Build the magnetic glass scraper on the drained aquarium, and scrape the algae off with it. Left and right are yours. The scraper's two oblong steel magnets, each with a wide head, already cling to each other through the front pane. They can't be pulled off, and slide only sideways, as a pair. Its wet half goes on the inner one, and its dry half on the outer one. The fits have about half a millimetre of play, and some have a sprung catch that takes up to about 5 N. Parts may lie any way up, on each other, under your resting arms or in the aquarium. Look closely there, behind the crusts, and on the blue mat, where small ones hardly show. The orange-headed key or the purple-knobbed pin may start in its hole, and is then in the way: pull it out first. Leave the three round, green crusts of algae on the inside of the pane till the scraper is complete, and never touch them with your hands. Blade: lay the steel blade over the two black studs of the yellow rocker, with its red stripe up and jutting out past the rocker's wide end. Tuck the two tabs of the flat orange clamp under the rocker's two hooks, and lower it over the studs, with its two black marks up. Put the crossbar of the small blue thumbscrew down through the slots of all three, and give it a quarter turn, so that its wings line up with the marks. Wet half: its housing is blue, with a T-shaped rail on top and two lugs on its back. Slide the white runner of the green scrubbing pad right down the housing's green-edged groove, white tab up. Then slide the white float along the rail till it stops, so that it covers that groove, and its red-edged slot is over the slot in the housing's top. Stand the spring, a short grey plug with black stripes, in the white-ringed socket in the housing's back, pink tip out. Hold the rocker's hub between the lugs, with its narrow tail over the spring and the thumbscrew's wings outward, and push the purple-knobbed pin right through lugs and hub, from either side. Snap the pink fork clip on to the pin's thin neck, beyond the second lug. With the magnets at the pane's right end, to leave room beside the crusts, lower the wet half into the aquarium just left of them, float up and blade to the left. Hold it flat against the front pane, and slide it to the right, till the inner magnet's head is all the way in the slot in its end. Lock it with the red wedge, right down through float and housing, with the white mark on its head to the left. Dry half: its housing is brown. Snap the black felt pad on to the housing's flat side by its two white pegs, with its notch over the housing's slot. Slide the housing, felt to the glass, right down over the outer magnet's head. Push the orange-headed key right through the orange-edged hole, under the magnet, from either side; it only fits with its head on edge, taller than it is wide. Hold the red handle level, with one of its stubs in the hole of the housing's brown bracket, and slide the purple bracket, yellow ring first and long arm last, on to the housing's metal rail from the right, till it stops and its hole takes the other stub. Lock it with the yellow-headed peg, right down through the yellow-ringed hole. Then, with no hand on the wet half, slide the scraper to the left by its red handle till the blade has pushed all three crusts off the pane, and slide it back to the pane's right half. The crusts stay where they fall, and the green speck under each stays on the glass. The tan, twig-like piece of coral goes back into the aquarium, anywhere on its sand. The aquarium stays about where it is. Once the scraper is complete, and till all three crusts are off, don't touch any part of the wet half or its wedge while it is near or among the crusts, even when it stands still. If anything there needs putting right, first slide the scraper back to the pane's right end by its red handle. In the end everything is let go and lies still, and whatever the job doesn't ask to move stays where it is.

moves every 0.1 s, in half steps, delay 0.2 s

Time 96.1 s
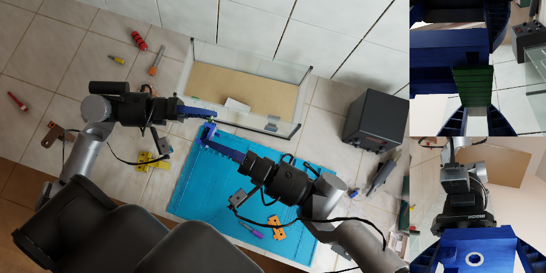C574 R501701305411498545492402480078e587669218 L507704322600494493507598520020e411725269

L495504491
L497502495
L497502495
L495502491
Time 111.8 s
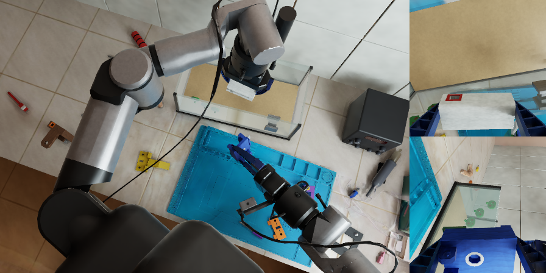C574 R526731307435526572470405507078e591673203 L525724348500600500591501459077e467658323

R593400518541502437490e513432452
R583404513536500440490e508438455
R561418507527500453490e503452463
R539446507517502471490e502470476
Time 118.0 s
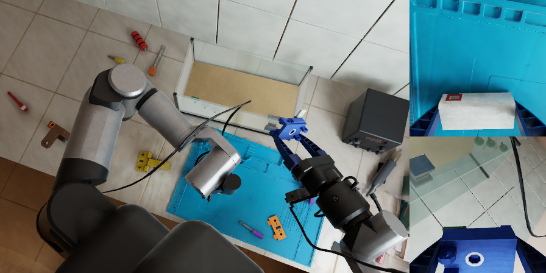C574 R550706311453530583423441478078e594657191 L504763286500600501599500483077e455679325

hold
hold
L501498502500500500514
L501498502500500500514
L501498502500500500512
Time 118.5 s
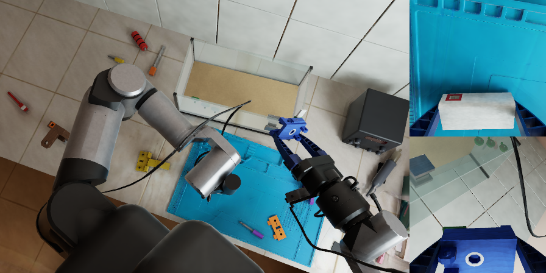C574 R550706311453530583423441478078e594657191 L504763287500600501599500483078e455678325

hold
hold
hold
hold
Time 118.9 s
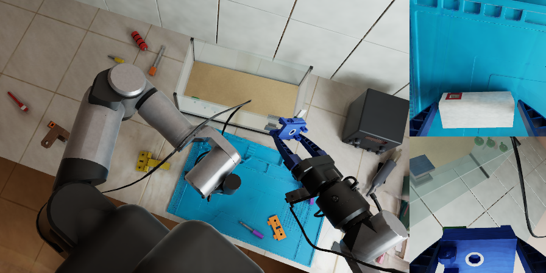C574 R550706311453530583423441478078e594657191 L504763287500600501599500483090e454678325

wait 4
L500502500487500501500
L499504498474500504500
L498504501470496504500
L499504498468496505500
L500506500468496505500
L502506499470496504500
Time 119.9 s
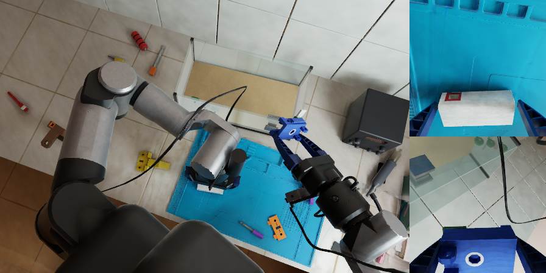C574 R550706311453530583423441478078e594657191 L504763286496598480598500482090e450679326

L500504500470496504500
L500504500468498505500
L499506498469498507500
L501506495468498505500
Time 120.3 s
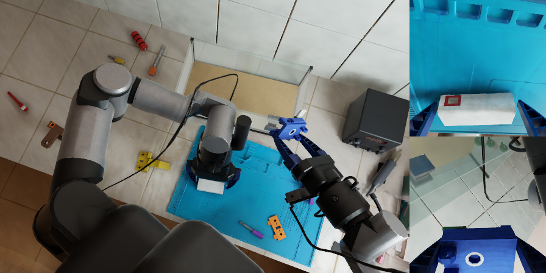C574 R550706311453530583423441478078e594657191 L504763286493590458599499483090e448682325

L501504495483498503500
L501504497
L500500496
hold
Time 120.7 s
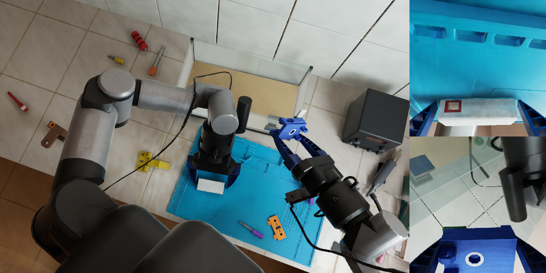C574 R550706311453530583423441478078e594657191 L504764286492584446599500484090e449685324

hold
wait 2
L501502497500500500460
L501502497500500500460
L502500499499500498460
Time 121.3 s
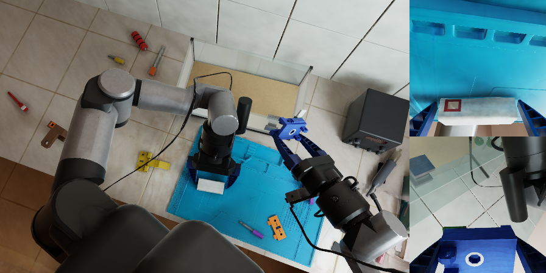C574 R550706311453530583423441478078e594657191 L504764286492584446599500484078e449685324

L500500500497500499460
L499500498498500501460
L499466498
L501430497
